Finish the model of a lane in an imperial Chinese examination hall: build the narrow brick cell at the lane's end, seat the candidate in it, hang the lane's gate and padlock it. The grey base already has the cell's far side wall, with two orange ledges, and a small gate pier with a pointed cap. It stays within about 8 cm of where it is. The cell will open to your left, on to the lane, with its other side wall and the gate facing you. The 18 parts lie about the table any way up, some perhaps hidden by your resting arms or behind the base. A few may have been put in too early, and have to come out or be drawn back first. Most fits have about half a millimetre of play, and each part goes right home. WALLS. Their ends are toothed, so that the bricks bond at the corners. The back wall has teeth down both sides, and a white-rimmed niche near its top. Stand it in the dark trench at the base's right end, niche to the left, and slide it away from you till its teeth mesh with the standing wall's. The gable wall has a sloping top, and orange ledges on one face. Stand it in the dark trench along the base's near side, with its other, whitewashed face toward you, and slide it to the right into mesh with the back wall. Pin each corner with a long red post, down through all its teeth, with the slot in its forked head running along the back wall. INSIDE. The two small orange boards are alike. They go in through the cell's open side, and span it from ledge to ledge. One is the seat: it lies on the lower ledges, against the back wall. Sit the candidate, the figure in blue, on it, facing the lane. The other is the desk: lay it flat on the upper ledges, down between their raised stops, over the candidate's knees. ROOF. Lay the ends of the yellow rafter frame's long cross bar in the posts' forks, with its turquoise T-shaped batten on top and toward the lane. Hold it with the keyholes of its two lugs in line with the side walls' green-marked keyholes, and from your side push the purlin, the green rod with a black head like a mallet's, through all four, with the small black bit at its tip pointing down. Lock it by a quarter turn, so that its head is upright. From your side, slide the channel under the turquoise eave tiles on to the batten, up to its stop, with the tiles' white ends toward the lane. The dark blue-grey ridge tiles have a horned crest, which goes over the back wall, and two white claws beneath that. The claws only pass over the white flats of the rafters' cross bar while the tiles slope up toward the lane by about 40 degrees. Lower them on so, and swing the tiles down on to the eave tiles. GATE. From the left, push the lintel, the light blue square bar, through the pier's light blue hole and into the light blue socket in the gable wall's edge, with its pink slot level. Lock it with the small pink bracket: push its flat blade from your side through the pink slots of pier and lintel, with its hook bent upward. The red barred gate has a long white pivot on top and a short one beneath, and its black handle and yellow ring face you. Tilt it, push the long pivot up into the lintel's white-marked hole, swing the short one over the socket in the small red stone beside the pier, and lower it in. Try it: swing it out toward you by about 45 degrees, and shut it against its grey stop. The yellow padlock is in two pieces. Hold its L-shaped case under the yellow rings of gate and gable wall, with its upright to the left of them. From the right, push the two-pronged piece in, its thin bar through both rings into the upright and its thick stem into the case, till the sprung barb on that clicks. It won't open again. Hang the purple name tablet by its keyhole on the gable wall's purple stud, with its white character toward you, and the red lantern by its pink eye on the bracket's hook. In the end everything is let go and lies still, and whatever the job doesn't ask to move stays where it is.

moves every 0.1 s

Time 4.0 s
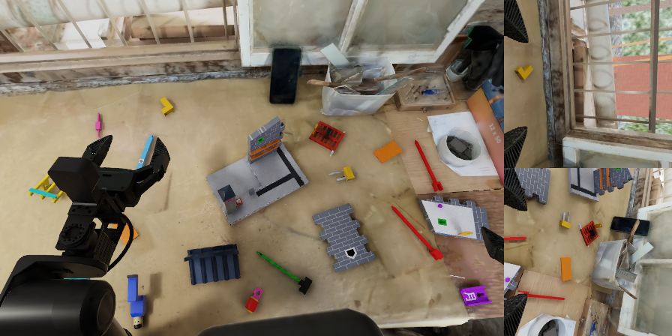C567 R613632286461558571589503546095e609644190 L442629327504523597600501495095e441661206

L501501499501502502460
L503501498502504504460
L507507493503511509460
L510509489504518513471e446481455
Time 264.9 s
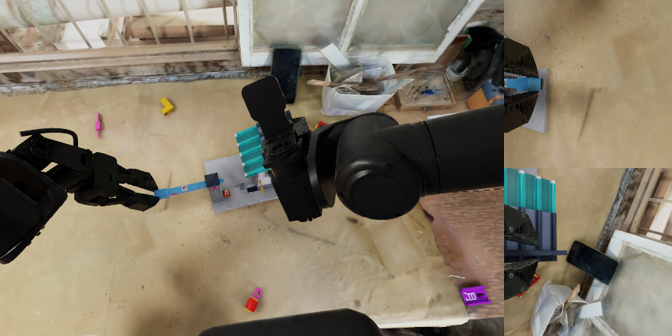C567 R519626328505567574591466524019e593545271 L451651297547588510474504596018e381590222

L512500502
L513500502
L515500503
L515500503
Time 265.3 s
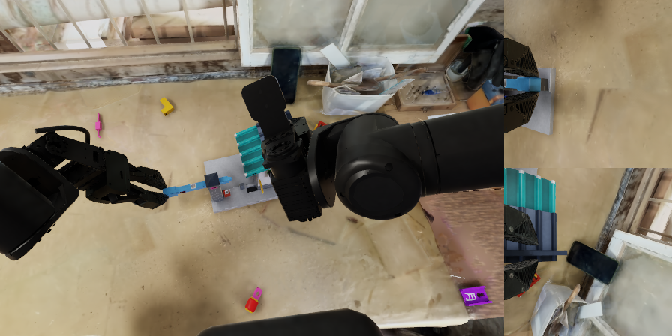C567 R519626328505567574591466524019e593545271 L456651299547588510474504596018e382591226

L516500503
L515500503
L515500503
L515500503
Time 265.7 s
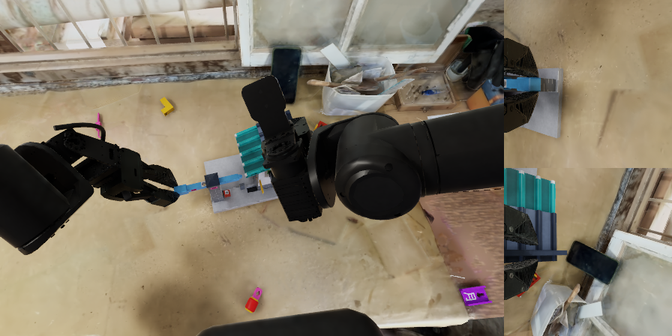C567 R519626328505567574591466524019e593545271 L462651300547588510474504596018e384592232

L515500504
L515500504
L514500503
L512500503
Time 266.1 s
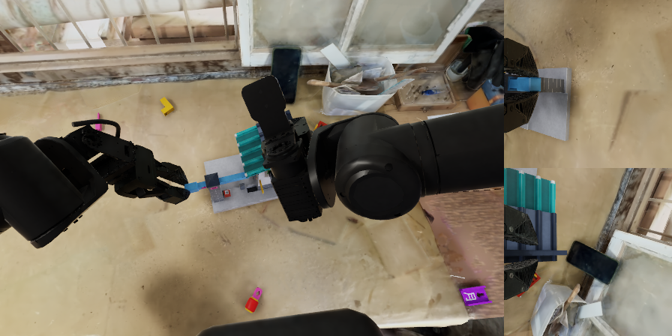C567 R519626328505567574591466524019e593545271 L468651301547588509474504596018e386593237

L510500502
L508500502
L506500502
L506500501
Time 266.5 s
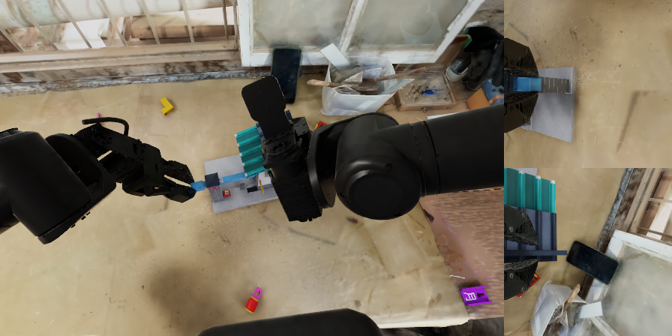C567 R519626328505567574591466524019e593545271 L471651302547588509474504596018e388594240

L506500501
L507500502
L507500502
L506500501
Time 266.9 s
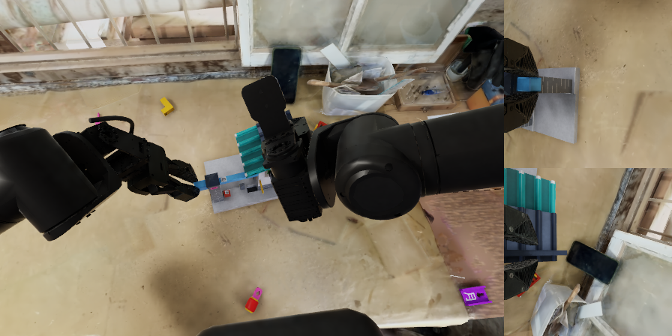C567 R519626328505567574591466524019e593545271 L472651303547588509474504596018e389594242

L504500501
L504500501
L504500501
L503500500
L503499500
L503499501
L503500500
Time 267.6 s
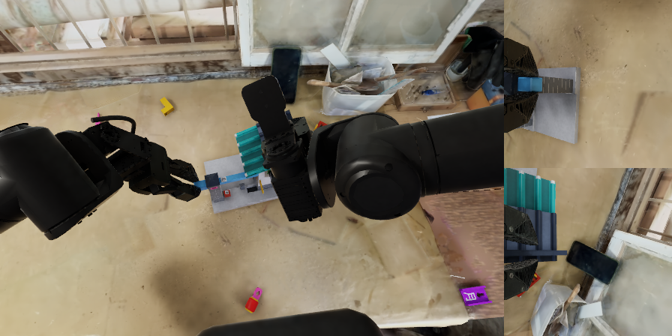C567 R519626328505567574591466524019e593545271 L473651303547588509474504596018e389595242

L502500500
hold
hold
hold
L500500500500500500514
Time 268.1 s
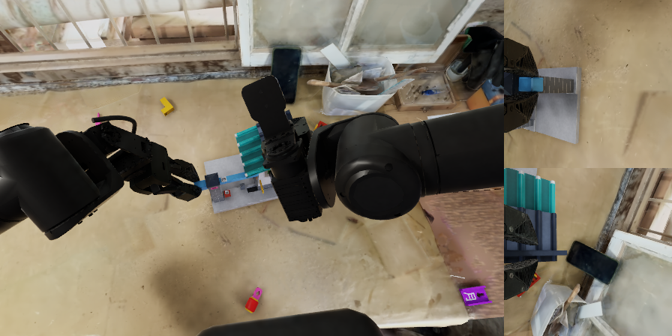C567 R519626328505567574591466524019e593545271 L474651303547588510474503597019e390595243

L500500500500500500511
L498501499499500501509
L497501499
hold
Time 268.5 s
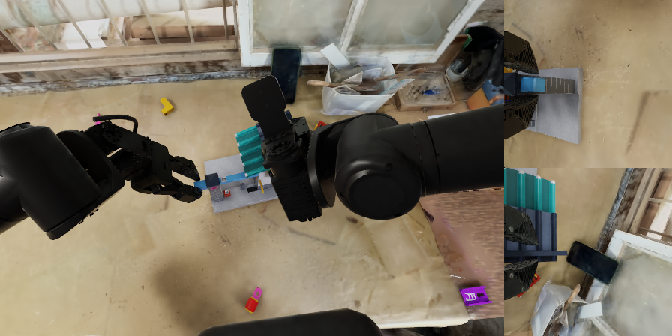C567 R519626328505567574591466524019e593545271 L474650303547588509475503597028e390595243

hold
hold
L498498500
L496495499
L494491499
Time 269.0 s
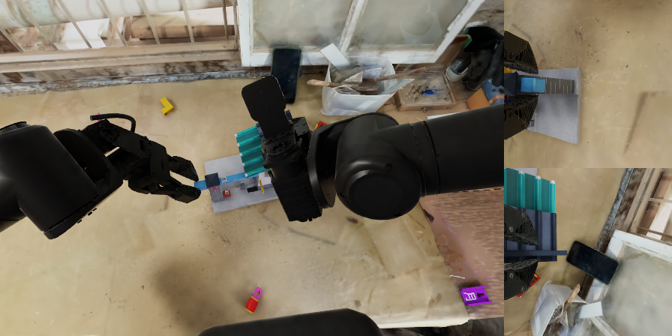C567 R519626328505567574591466524019e593545271 L473649302547588509475504597029e389594242

L493488499
L492484499
L491482499
L493485500
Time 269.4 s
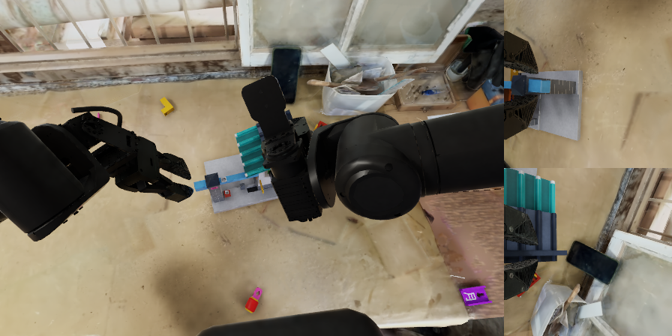C567 R519626328505567574591466524019e593545271 L470644302547588508474504597029e388591240

L495490500
L497495500
L499498501e498494497
Le499495498
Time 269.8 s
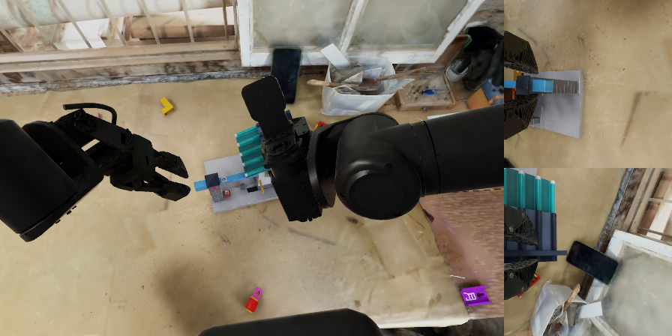C567 R519626328505567574591466524019e593545271 L469642301547588509475504597029e388590240

hold
hold
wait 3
L496498503500497499492
L491496506501495498492
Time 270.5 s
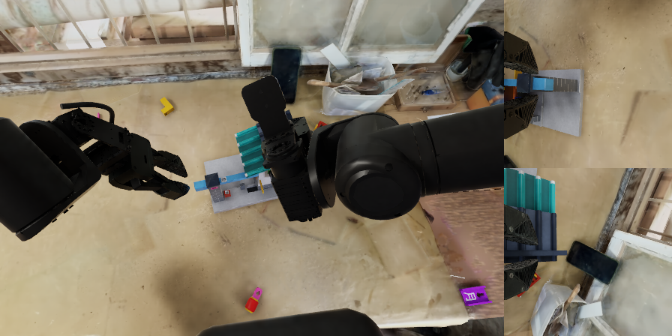C567 R519626328505567574591466524019e593545271 L468641302547588510472504596026e387589238

L479495515502491497493
L471496521502487497500
L459503529503483496500
L452508532503482495500
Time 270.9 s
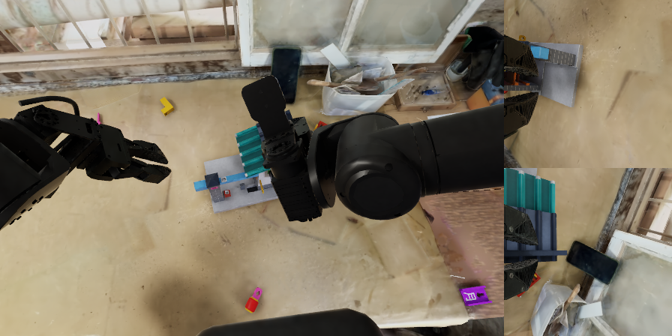C567 R519626328505567574591466524019e593545271 L455641312549584523455501589021e384590231

L445517532503479495500
L445521531504477496500
L443526527504474496500
L443527525504471496500
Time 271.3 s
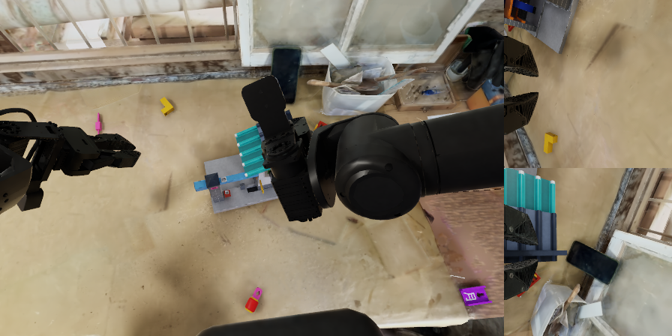C567 R519626328505567574591466524019e593545271 L433648325542579545427499568021e380591221

L442529522503468496500
L443530520503466497500
L443532520503465498500
L445533519502465498500
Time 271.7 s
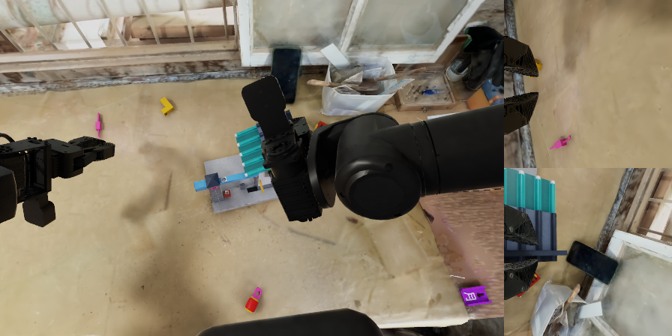C567 R519626328505567574591466524019e593545271 L409659335517573566403500524021e380593216

L452531519501468499500
L460529520501472499500
L474524519502479499500
L480520516501483500500
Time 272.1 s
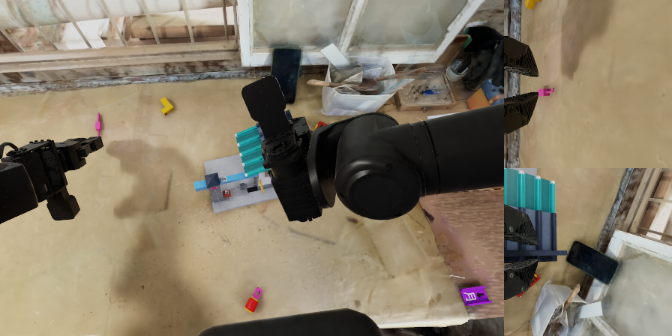C567 R519626328505567574591466524019e593545271 L393668343491571570401500487021e381597220

L490514511500489501500
L497509508500493500500
L500505503500497500500
L501503501
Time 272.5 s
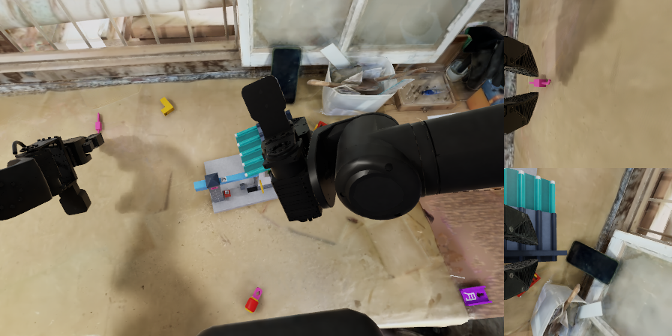C567 R519626328505567574591466524019e593545271 L391671346485571569402500478021e382600223

hold
L502501500
L502501500
L502501500
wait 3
L500500502498500499508
L499499505495500499508
L497492514491500498507
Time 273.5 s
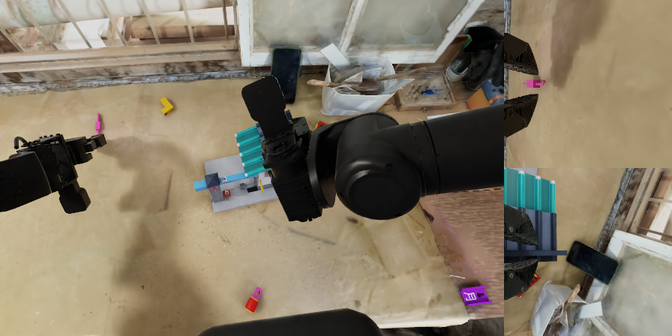C567 R519626328505567574591466524019e593545271 L391673346486576563402499479027e384601227

L495486521489500497500
L495484524490499497500
L496489521490499497500
L498495515493500497500
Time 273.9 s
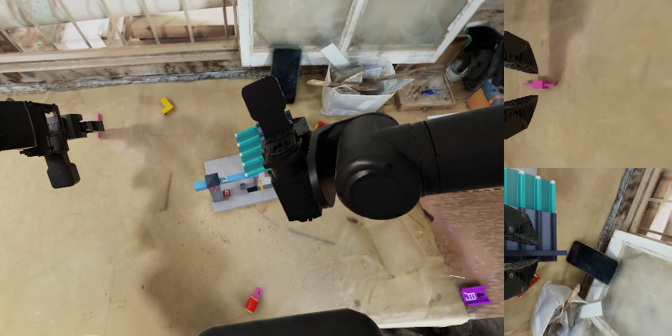C567 R519626328505567574591466524019e593545271 L390670353489586551402500479029e391600243

L497498509496499498500
L497500503
L499499502
hold
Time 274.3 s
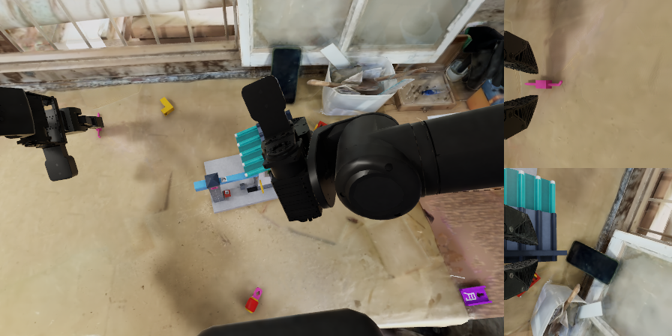C567 R519626328505567574591466524019e593545271 L389670354490587548402500478029e393599247

hold
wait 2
L500504503
L499509506
L499514509
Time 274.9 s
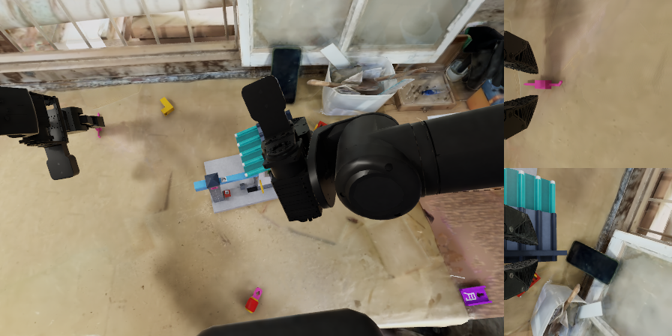C567 R519626328505567574591466524019e593545271 L389672356490587548402501479029e395599249

L498516509
L499514507
L498512505
L498509504
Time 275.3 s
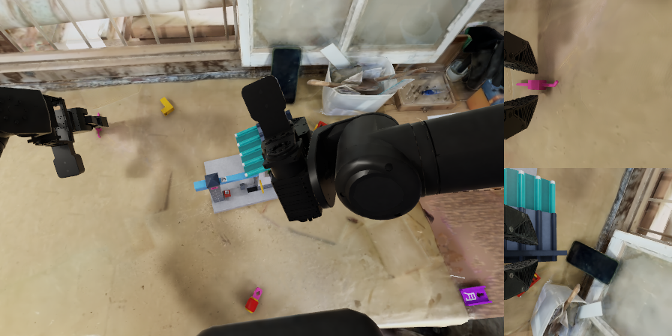C567 R519626328505567574591466524019e593545271 L388677359490587548402501479029e397600252

L499508503
L500504502500500501472
L500502500500500501472
L500501500500500500479
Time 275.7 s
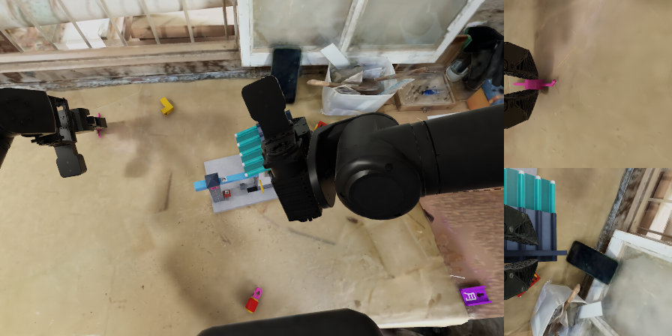C567 R519626328505567574591466524019e593545271 L388678360489587548402500479012e398601253

L499501500500499500489
L499501500500499500489
L500501500500500500489
hold
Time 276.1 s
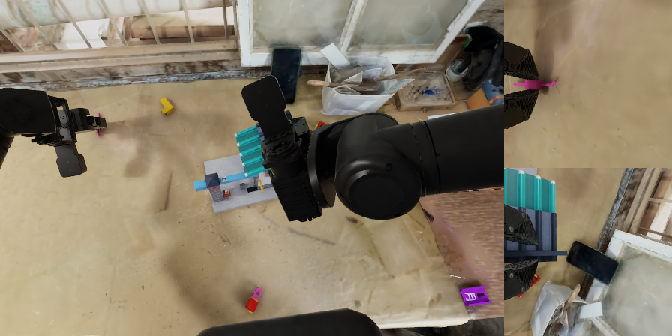C567 R519626328505567574591466524019e593545271 L388678360489587548402500478012e398601253

hold
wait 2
L500495499
L500490499
L501481500500501499490
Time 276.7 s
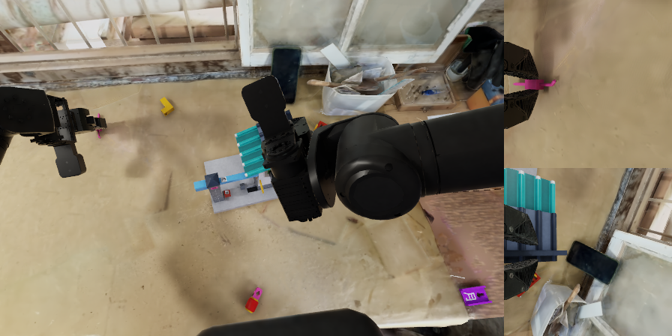C567 R519626328505567574591466524019e593545271 L389677359490588547402500479012e398600252

L501474502501502498490
L513470495501506494490
L524470487501509491490
L535469477502508488490
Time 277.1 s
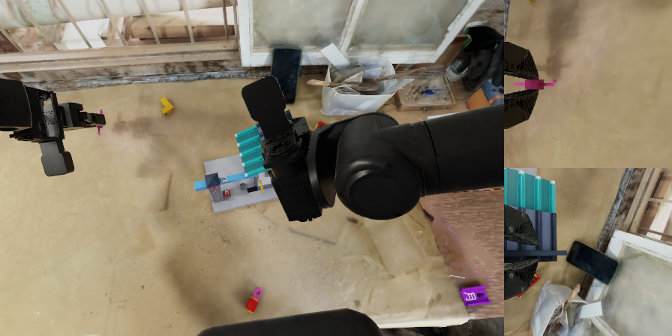C567 R519626328505567574591466524019e593545271 L397667355503588548401511488012e394597248

L543470470503505485490
L543473463504502483490
L543475461505501482490
L541477457506500482490
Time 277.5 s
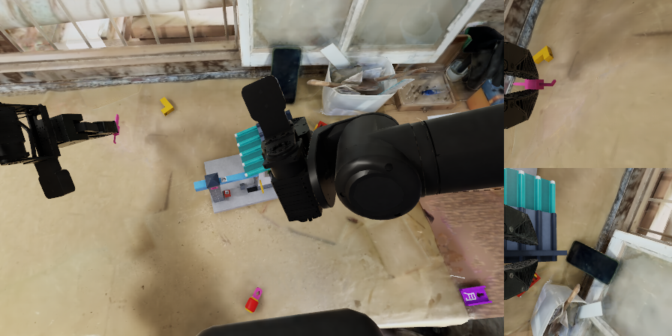C567 R519626328505567574591466524019e593545271 L416655341527580554407537492012e384596230

L542479456507499481490
L542481453507499480490
L542482451507500480490
L541484450508501480490
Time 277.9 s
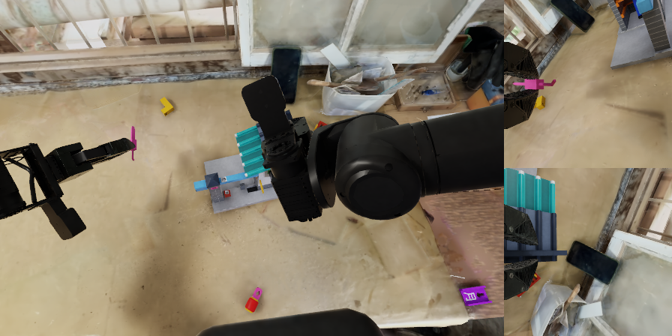C567 R519626328505567574591466524019e593545271 L434644325548560564423564498012e379588207

L541486448508501479490
L542489446507502478490
L542491446506504478490
L543496447505505477490e505482483
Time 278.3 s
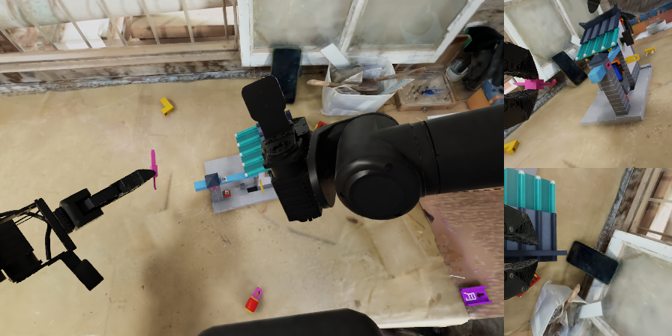C567 R519626328505567574591466524019e593545271 L451638305567532567448585511012e380579191

L544498449504506477490e502490494
L548509451500506477490
L550512456498505477490
L549519469494501478490
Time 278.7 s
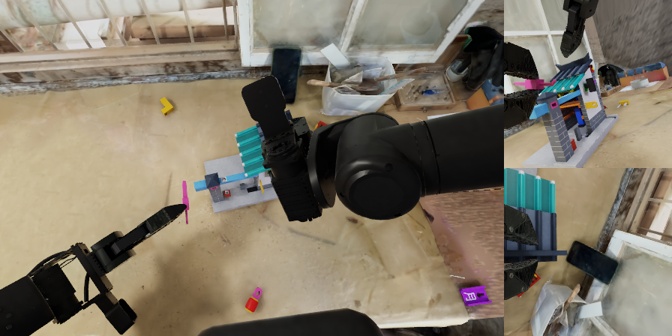C567 R519626328505567574591466524019e593545271 L470640288577507563479596516012e379582193

L546523482491497481490
L536522496490495485490
L526521504491494488490
L514514507494495493490
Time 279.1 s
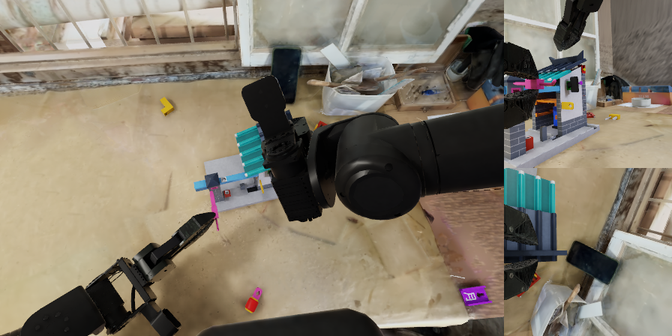C567 R519626328505567574591466524019e593545271 L482648287573500568497600503012e379596203

L508510505496497496490
L503504504
L501501501
hold
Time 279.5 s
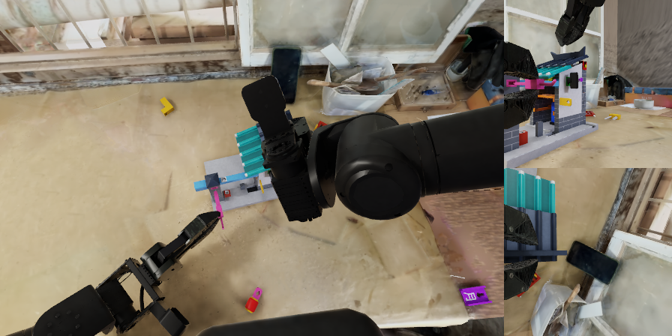C567 R519626328505567574591466524019e593545271 L484650288572500570500600501013e379600205

hold
L499499501
L499499502
L499499503
L498499505
L499499505
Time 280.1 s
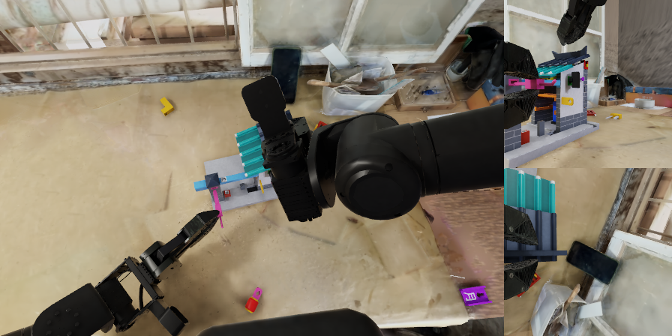C567 R519626328505567574591466524019e593545271 L483650289572500570500600500013e379600205

L499498505
L500498505
L499498506
L500498505
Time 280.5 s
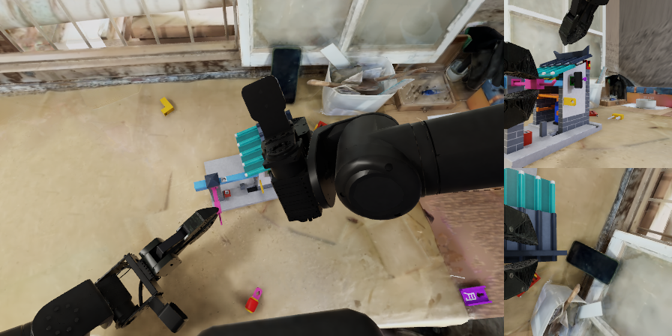C567 R519626328505567574591466524019e593545271 L483650291572500570500600500013e379600205

L500499505
L500499505
L499499506
L499499506
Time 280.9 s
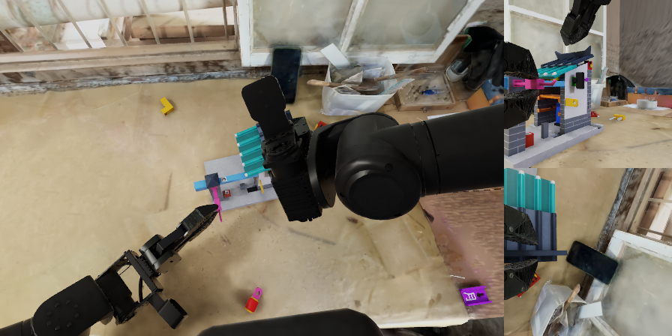C567 R519626328505567574591466524019e593545271 L482650293572500570500600501013e379600206

L499499505
L499500503
L500500502
hold
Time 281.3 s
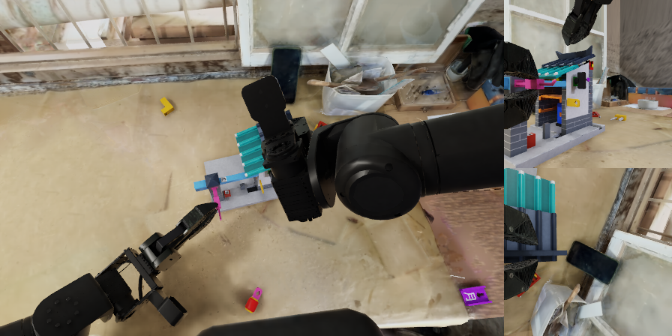C567 R519626328505567574591466524019e593545271 L482650293572499570500600501013e380601206

hold
L499499504
L498499506
L498500507
L498500508
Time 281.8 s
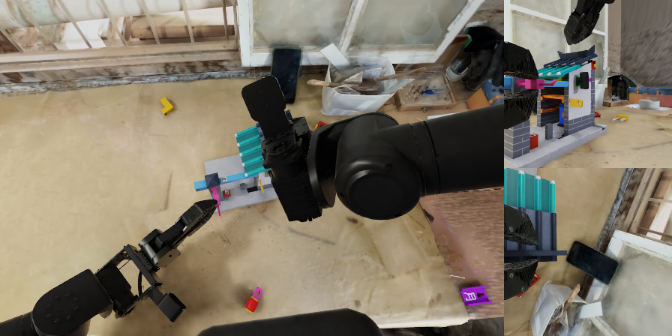C567 R519626328505567574591466524019e593545271 L482650295572500570500600501013e380601207

L498500509
L498500509
L498500508499500501490
L498500508
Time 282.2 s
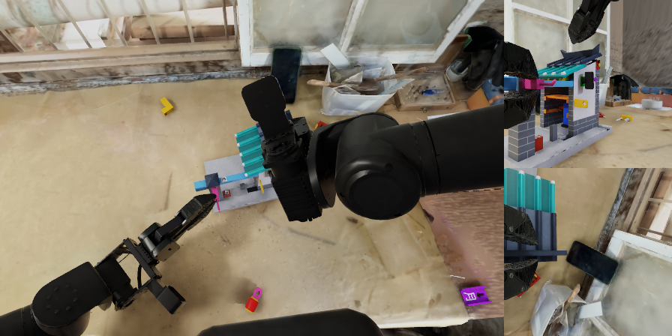C567 R519626328505567574591466524019e593545271 L481650298572500570500600500013e380601208

L499500504
L500500501
hold
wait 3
L500500500500500500514
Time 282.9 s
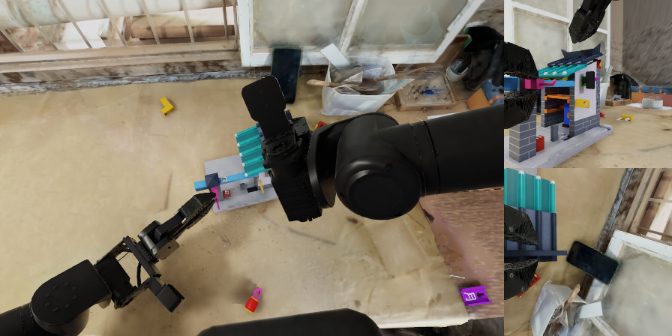C567 R519626328505567574591466524019e593545271 L481650299572501570499600500013e380601208

L500500500500500500512
L500500500500500500509
hold
hold
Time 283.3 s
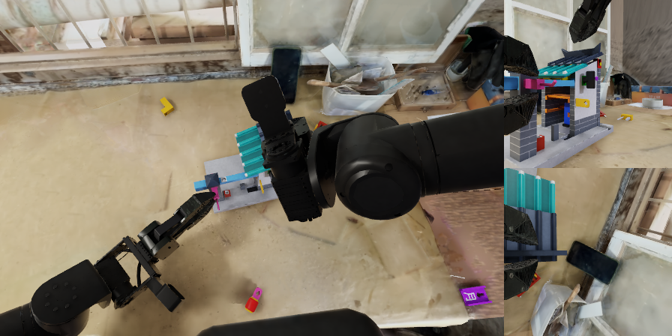C567 R519626328505567574591466524019e593545271 L481650299572501570499600500022e380601208

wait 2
L497499498
L495499495
L492500493
L491501490
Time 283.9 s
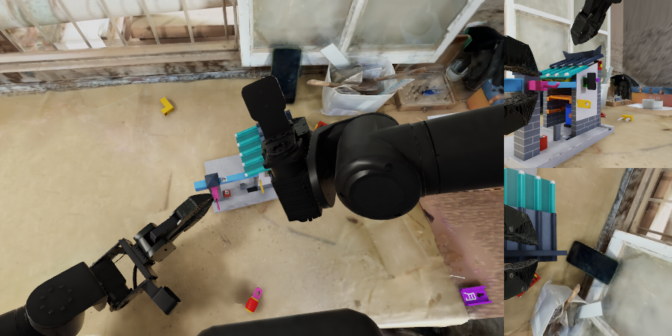C567 R519626328505567574591466524019e593545271 L479650297572500570499600500022e379599206

L488502487
L486502485
L489502488
L493501492
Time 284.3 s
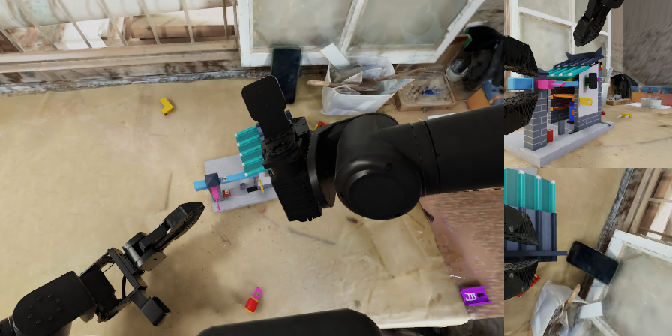C567 R519626328505567574591466524019e593545271 L474650293572500570499600500022e379595202

L497500495
L499501497
L500501498
hold
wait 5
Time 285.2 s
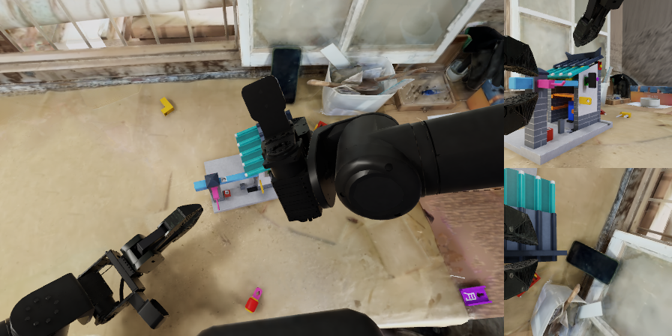C567 R519626328505567574591466524019e593545271 L474650292572501570499600500022e379594202

R500497501497500501524
R500493501494501502524
R503485507488501505519
R506481511483501507507e512494489
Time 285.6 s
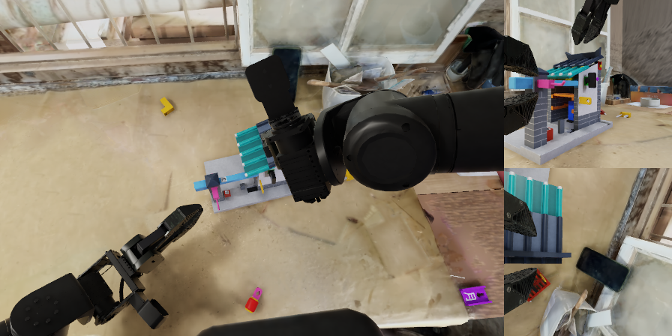C567 R520624327502578563592473530042e596544269 L474650292572501570499600500022e379594202

R516478518483499507500
R521483517484495506500
R531491516487491505500
R537497514489487505500
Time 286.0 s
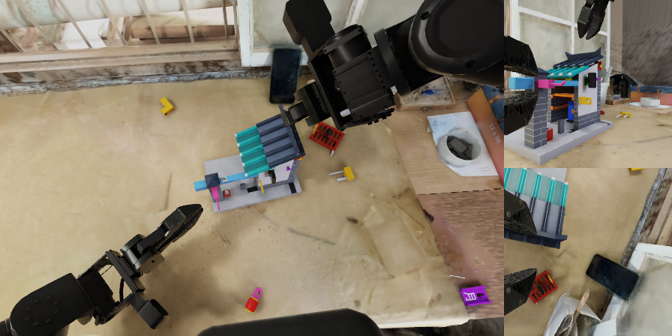C567 R529619333490590544588487546042e602546266 L474650292572501570499600500022e379594202

R545508514492486505500
R549516514495487506500e534537498
R546527512496490507500e535543496
R541533512497493508500
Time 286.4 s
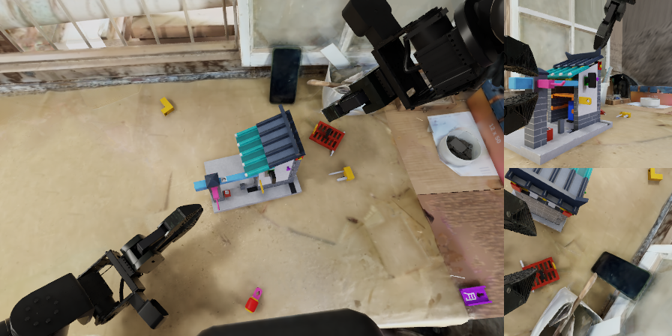C567 R547626339476590535578496562042e614558265 L474650292572501570499600500022e379594202

R537541512498494508500
R535545512499494508500
R529554513499492507500
R524560514500490505500
